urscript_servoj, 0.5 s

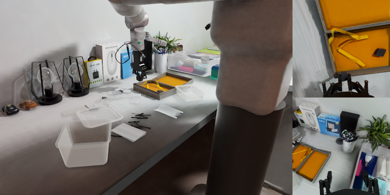R joints -20 40 55 -119 11 56 71, 366 -434 280, 77 30 -56, 39 -92 4, 70. L joints -88 -3 109 -51 -30 39 -62, 493 -58 66, 4 -10 -99, -98 18 -6, 12. Camera -161 605 361, 62 -68 -39, -73 -68 0
servoj([-0.3565, 0.7024, 0.9662, -2.0761, 0.1859, 0.9845, 1.2404]) # right
rq_move(0) # right
servoj([-1.5337, -0.0548, 1.8940, -0.8836, -0.5276, 0.6732, -1.0897]) # left
rq_move(210) # left

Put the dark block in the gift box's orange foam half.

servoj([-1.4822, -0.0307, 1.7827, -1.0208, -0.6231, 0.9209, -0.9520]) # left
rq_move(255) # left
